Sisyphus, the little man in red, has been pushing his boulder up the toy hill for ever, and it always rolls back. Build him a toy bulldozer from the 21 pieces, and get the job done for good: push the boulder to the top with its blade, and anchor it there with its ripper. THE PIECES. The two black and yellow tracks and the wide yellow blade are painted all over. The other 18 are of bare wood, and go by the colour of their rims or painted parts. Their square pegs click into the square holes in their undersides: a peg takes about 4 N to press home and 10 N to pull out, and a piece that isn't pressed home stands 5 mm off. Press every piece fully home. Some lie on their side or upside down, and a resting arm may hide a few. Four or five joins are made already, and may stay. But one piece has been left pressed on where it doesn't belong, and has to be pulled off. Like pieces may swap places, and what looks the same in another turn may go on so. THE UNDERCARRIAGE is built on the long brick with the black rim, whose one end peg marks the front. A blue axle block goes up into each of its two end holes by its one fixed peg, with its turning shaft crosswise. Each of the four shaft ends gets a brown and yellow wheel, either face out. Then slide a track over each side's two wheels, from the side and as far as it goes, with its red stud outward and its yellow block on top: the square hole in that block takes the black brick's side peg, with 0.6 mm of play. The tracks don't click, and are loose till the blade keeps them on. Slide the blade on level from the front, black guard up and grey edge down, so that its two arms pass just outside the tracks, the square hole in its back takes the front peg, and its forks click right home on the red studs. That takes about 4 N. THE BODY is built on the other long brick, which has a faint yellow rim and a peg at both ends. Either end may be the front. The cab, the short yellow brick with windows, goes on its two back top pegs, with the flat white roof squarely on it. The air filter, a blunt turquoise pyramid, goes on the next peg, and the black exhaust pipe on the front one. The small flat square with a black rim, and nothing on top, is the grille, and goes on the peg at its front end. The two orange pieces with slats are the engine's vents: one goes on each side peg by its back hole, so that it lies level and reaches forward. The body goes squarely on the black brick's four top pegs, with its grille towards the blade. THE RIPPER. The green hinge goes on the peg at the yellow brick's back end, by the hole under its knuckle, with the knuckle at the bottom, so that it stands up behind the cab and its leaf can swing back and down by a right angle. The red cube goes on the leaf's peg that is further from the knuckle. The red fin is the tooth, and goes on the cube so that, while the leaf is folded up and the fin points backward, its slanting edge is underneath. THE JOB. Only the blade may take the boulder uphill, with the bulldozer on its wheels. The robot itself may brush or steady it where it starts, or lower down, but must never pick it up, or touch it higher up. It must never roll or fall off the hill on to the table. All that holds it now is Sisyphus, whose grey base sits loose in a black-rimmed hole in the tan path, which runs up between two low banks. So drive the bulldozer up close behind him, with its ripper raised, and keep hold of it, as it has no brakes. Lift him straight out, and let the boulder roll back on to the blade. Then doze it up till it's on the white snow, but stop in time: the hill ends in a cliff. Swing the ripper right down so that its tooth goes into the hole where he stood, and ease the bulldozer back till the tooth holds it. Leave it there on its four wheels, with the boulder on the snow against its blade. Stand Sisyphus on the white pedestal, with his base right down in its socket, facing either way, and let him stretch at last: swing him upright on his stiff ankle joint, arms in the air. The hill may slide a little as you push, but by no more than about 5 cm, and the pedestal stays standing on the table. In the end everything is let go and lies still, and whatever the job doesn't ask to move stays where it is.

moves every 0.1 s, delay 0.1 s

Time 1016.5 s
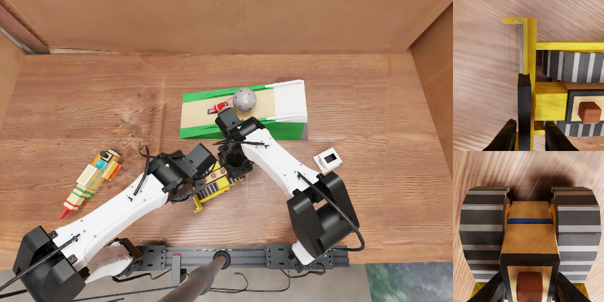C571 R498697305477597489545500411031 L470690290501599513589493545020

L500478500
L499477501501498498500
R497492502501500502490 L493477507501495498500
R494485504503500504490 L488478512501491498500
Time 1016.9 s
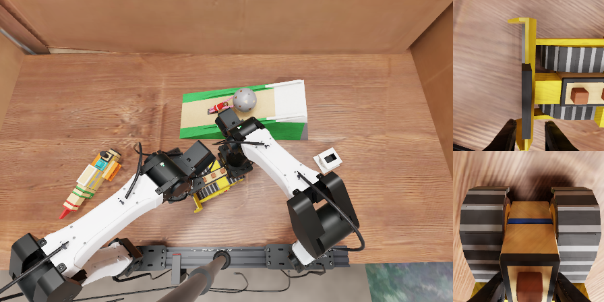C571 R498697305477597489545500411031 L470683290501599513589493545020

R492477506504500505490 L478481519500487499500
R490468508505500507490 L471484523500484499500
R489467509505500507490 L477489518500487499500
R486458512507498508490 L477491516499488500500
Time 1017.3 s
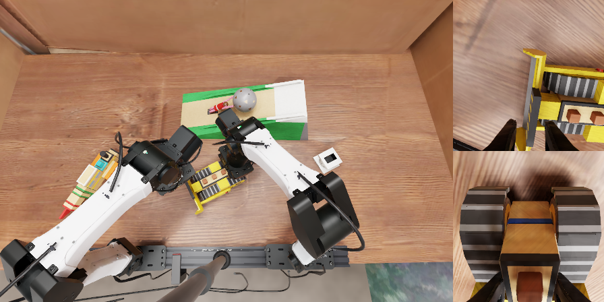C571 R499696304478597487545498411031 L463677295500599514582492557020

R484450515509497509490 L474492515498487500500
R482454514509491509490 L474492515498487500500
R482461513508486508490 L477495512497489501500
R482468511507482507490 L484498509497492500500
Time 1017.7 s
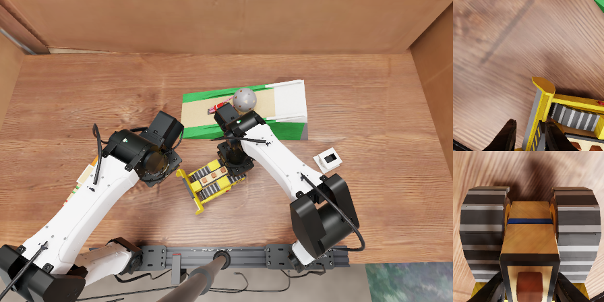C571 R498690304479597486550498413031 L455673300498599514573492568020

R481475511506480506490 L488500507498494500500
R482481510505479505490 L492504502497497501500
R483481508504478505490 L494507499496498501500
R483479508504477506490 L496507499496499501500
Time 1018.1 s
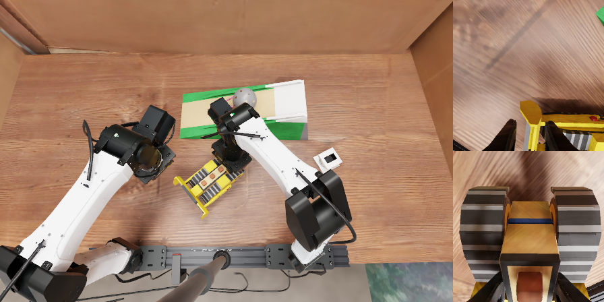C571 R496688304482597481566498425031 L452672302497599514570492571020

R483478509505476507490 L496507499496499501500
R483486509505477508490 L496507499496499501500
R483495509504478507490 L496506499496499501500
R487504507503485506490 L496506499496499501500
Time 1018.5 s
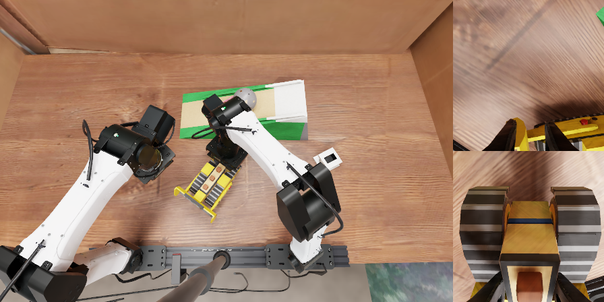C571 R494687304486596477582498443031 L451673302497599513569493572020

R489508506503491505490 L498505500
R491507505503496505490 L499504500
R494504502501499504490 L499504500
R496504500500500502490 L498504500
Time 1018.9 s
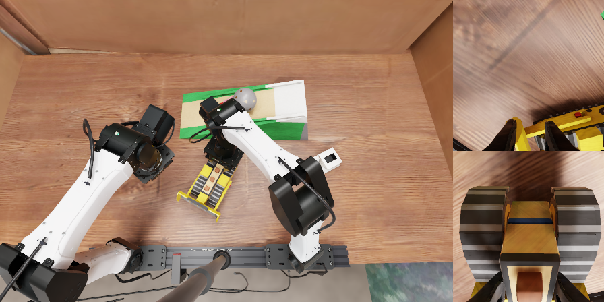C571 R493692306487596477588500452031 L451673302496599512569494572020

R496502501 L499504500
R496502502 L499504499
R495502502501501502490 L499504499
R495500502 L499504500
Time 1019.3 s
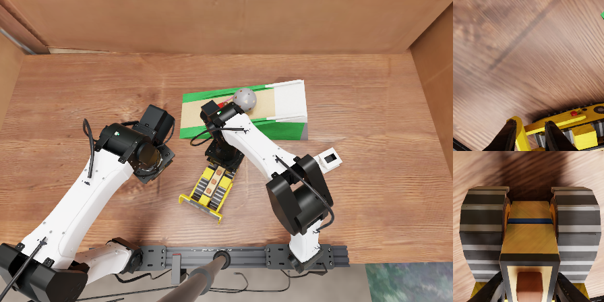C571 R494695305488596475588499453031 L451673302496599512569494572020

R495500502 L499504500
R496500503501501502490 L499504500
R496501502 L499504499
R496501502 L499504499
R496501502 L499503499
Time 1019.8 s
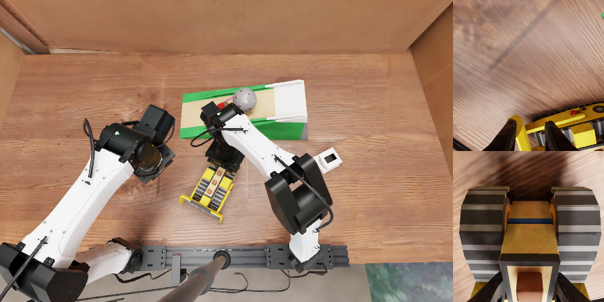C571 R494697304489596475588498453031 L451673302496599512569494572020

R496501502 L499503499
R496501502 L499503499
R496501502 L499502499
R496501502
R496501502
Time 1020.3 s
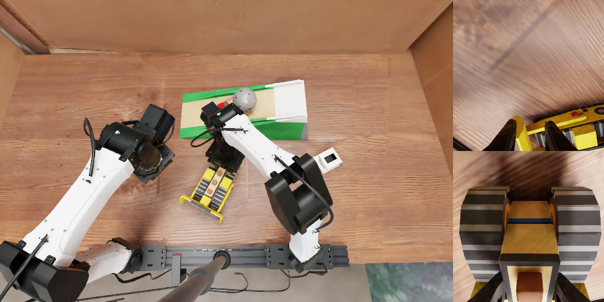C571 R494697304489596475588498453031 L451674302495599511568495573020

R496501502
R496501502
R496501502
R496501502
R496501502
R495501502
R496501502501501501514 L495499502501499499540
R495500502501501501511 L489497504503498499540
R494495506502501502509 L479497507504497500540
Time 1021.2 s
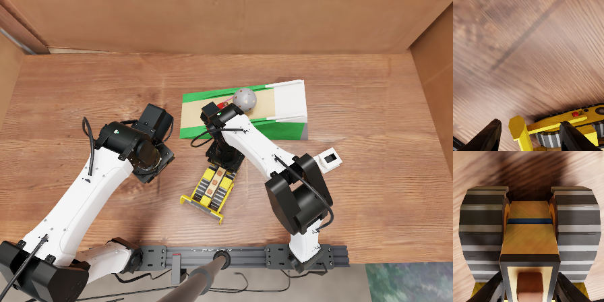C571 R494697304489596475588498453037 L450674302496599510568495573050

R492488510503501503500 L471497507505497501529
R492483512504501504500 L464498507505497502517
R492478515505501504500 L459499506505497503500
R493479514505501504500 L467499504504499504500
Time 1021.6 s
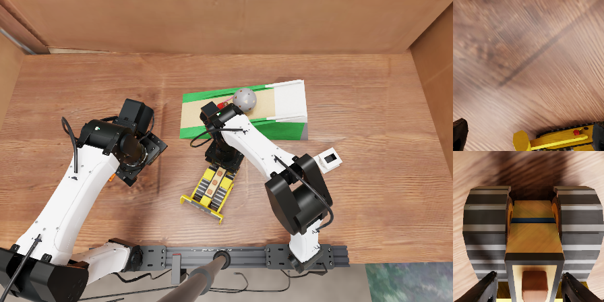C571 R494696305489596476589499454042 L440674305495599512563494578087

R494477514505502504500 L466500502504499505500
R496476513504502503500 L462500501505498505500
R496474513504501503500 L459500500505497506500
R496475514505501503500 L458499497504498507500
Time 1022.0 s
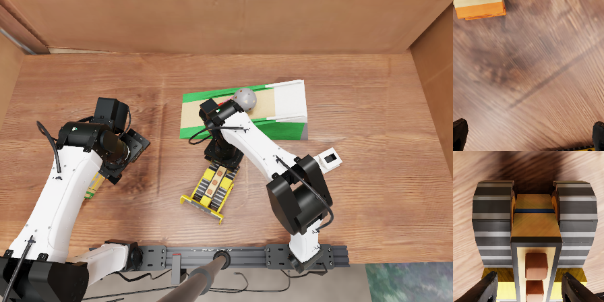C571 R493692305489596475589498454042 L428675307492599514559493581087

R498477514504501503500 L457500495503498507500
R499479514504502503500 L459500493503498507500
R499480515504502503500 L459500491503498507500
R500480515504502502500 L458500488502498508500
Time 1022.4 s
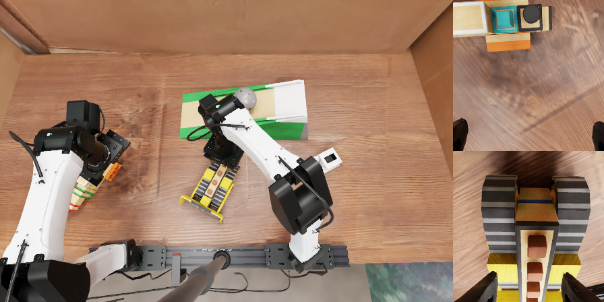C571 R493688305489596475589498455042 L415675306488598515554494584087

R500480515504502502500 L460499487502497508500
R499483515504502502500 L463500486501498508500
R500485514503503502500 L467500486501498507500
R500487513503503502500 L471501487500499507500
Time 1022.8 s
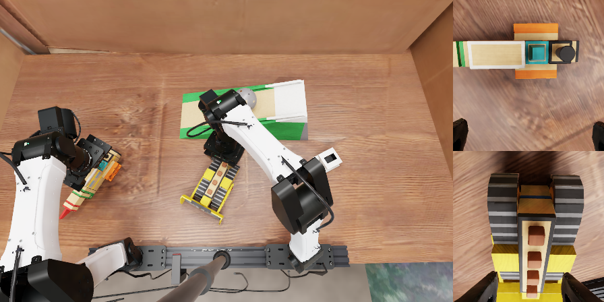C571 R494685306489596475590499456041 L402676303483597515549495587087

R499489513503503502500 L482500491501500506500
R500493510502502502500 L487503494501501505500
R501495508 L489506495500500504500
R502497506501502501500 L489508494500500504500
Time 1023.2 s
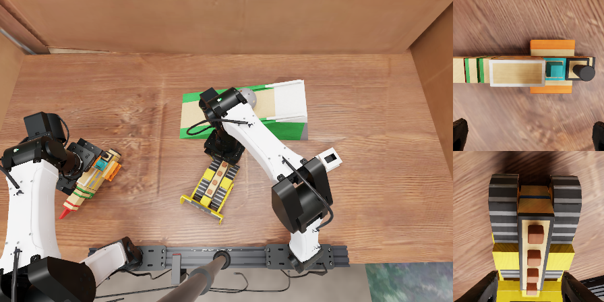C571 R494684307489596475590499456041 L396677301480597515548497588087

R503498505501503500500 L490508495500499504500
R503498505 L492507495499500503500
R503498505 L494506496499500503500
R503497505 L495508497
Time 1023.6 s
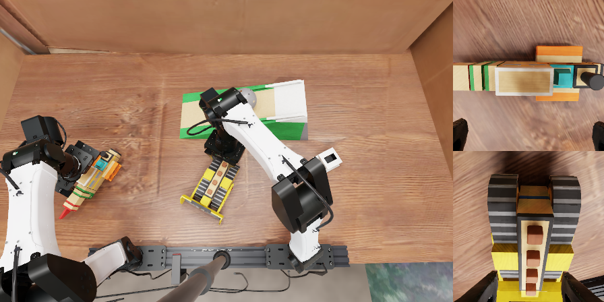C571 R494684307489596475590499456041 L394679300479597514548497588087

R502497505 L495510497
R502497505 L495510497
R502497506501503500500 L496508497
R502497506501503500500 L497507497498499502500
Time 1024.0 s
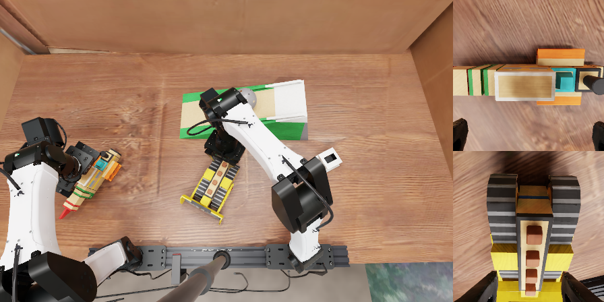C571 R494684307489596475590498456041 L393681300479597515548497588087

R502497506501503500500 L497506497498499502500
R502497506501503500500 L497505497
R502497506501503500500 L497504497
R502497505 L497504497
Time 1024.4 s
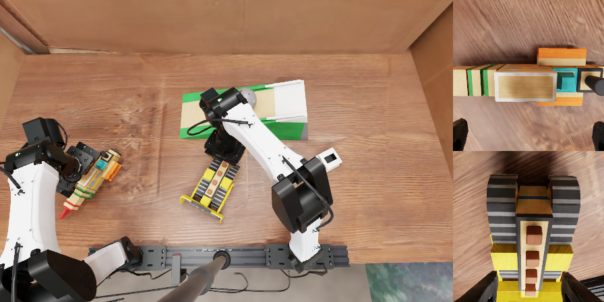C571 R494684307489596475590498456041 L393682300479597514548498588087

R501497505 L497504497
R499497504 L497504497
R499497504 L497503498
R499497504 L498502499
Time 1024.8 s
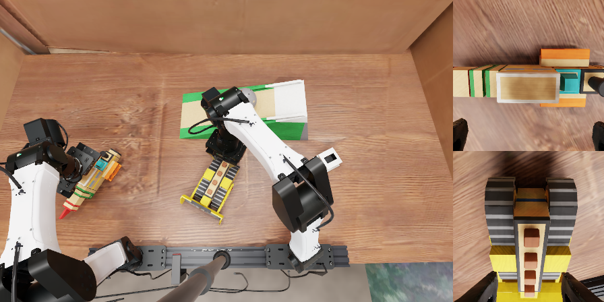C571 R495684307489596475589498455041 L393682299478597513548499588087

R499497504
R499497504
R499496504
R499496503
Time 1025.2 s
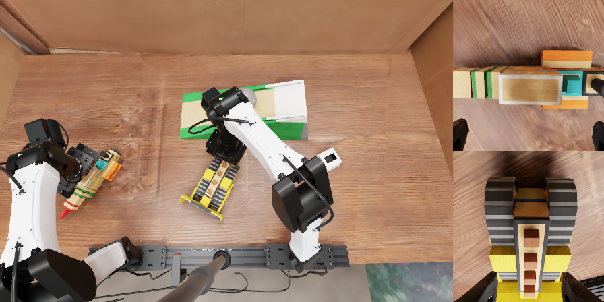C571 R495684307489596475589498455041 L392682299477596513548499588087

R499497503
R499498503
R499498503
R499498502
R499498502
R499498502
R499498502
R499498503
R499498502
R499498502
R499498502
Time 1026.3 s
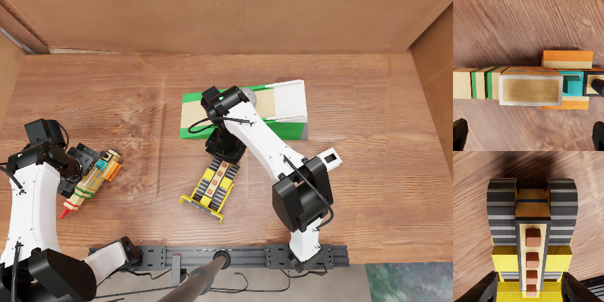C571 R495684308489596475589498454041 L392683299477596513548500588087

R499498502
hold
hold
hold
hold
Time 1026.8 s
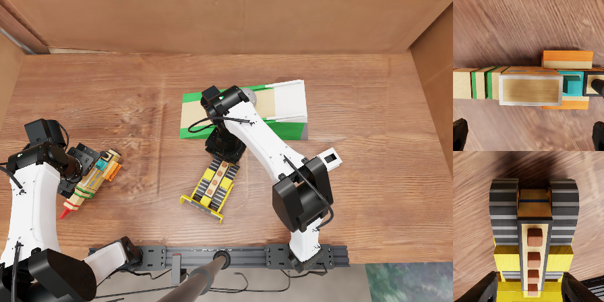C571 R495683308489596476589499454041 L392683299477596513548500588087

hold
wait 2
L499502500
L499505501
L498509501
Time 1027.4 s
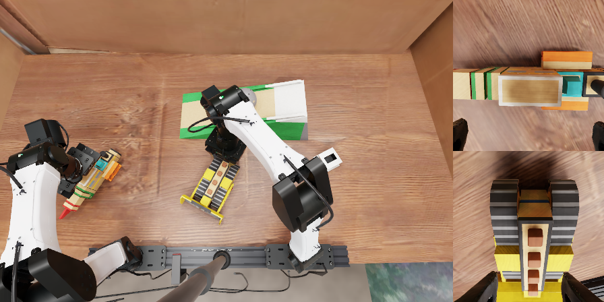C571 R495683308489596476589499454041 L392683300477596513548499588087

L497512501
L495516501
L494518501498500499500
L496514499
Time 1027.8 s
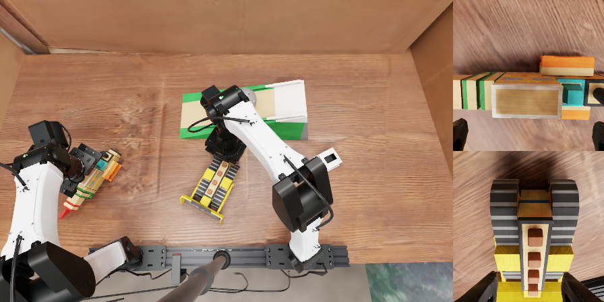C571 R495683308489596476589499454041 L391687301477596514547499588087

L497512499
L497510500
L497510500
L498507499
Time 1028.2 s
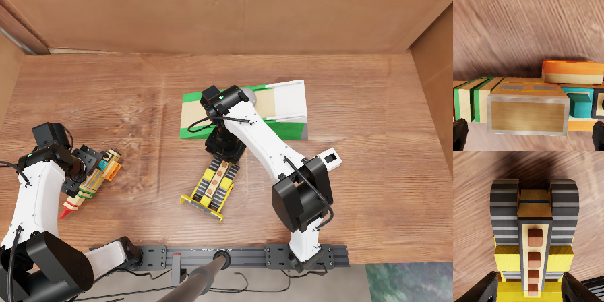C571 R495683308489596476589499454041 L390692301477597513546499589087

L498506499
L498507500
L498509500
L498509500
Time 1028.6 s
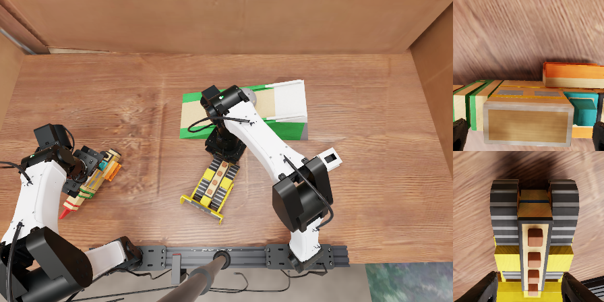C571 R495683308489596476589499454041 L389694301477596513546499589087

L498506499
L499503499
hold
hold
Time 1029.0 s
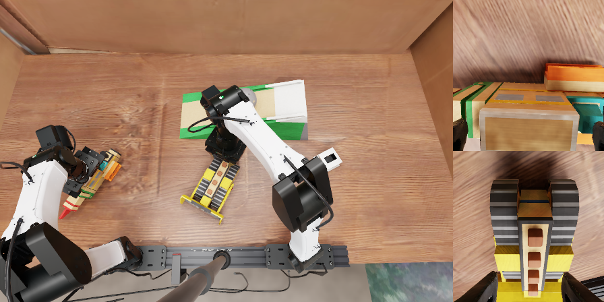C571 R495683308489596476589499454041 L389696301477597512546500589087

hold
L499500500500502500460
L499500500500501500460
L500500500500501499460
L500500500500501499460
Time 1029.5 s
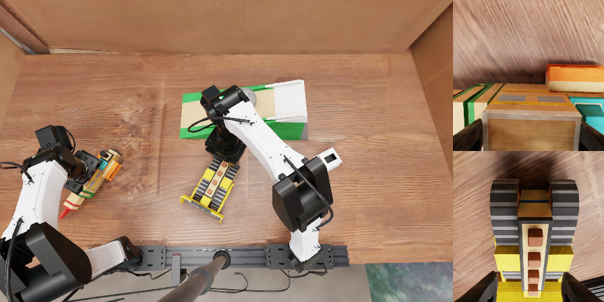C571 R495683308489596476589499454041 L389696301477597512547500588063

L500500500500501499460
L501500500500501499460
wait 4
R504496501502499502500 L498492504502501501490
R508491503504498503500 L497484507505501502490
R516487505507496504500 L495476509506501503490
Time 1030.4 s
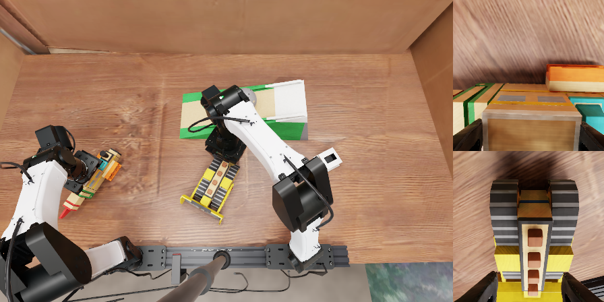C571 R495683308489596476588499453041 L389696301477597512547500588063

R522483506511493505500 L495468511507501504490
R530479505514491505500 L497460512507502504490
R534478505516489505500 L498454515508504504490
R539480503517487504500 L504456520509510504490
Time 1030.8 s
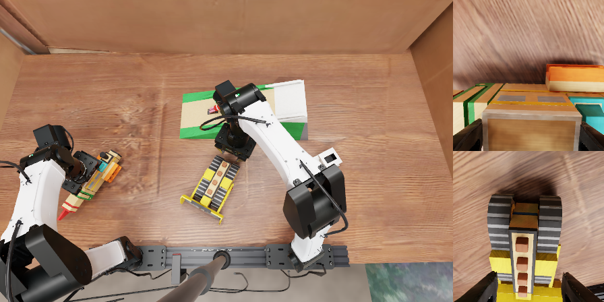C571 R502679311485598484590506456041 L389693300478597510548502588063

R542482502518485503500 L511461522508516504490
R530488499513487501500 L511469519507514503490
R530489498513487500500 L514471520506517502490
R533490497515487499500 L517470521506519502490
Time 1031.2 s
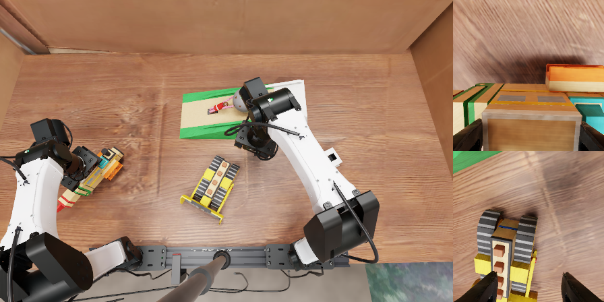C571 R513674313483599499593516466041 L392688302479597512558502582063

R542488495518486497500 L522469522506523502490
R544485494520485496500 L524469522506524501490
R543488492519485494500 L524468520506525501490
R542492490518485492500 L524467520506525501490
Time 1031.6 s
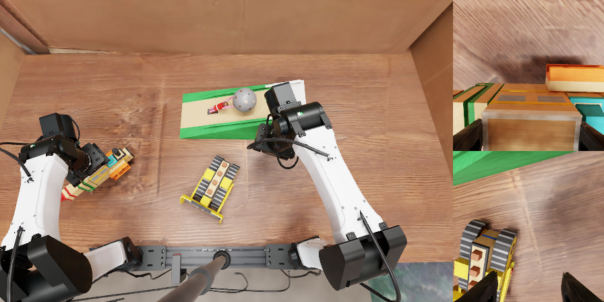C571 R526670313484598515595519477041 L398686304483598513574503568063

R541495488517485490500 L525468519507525501490
R540496486517485489500 L526468518507525501490
R536498486515486488500 L527468516507525501490
R532500486513487488500 L527467515507525501490
